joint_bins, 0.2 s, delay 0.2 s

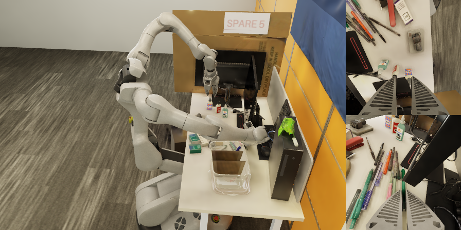R joints -12 -25 -103 -40 44 16 51, 395 -1 19, 15 69 -71, 97 4 24, 7. L joints -60 37 156 -117 -23 22 -57, 252 319 195, 18 29 -94, -86 52 0, 37. Base. Camera -363 -1379 1245, 17 81 -56, 98 -20 0

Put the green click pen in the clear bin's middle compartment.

131 121 126 117 128 124 127 0 128 128 128 128 128 128 128 81 128 128 128
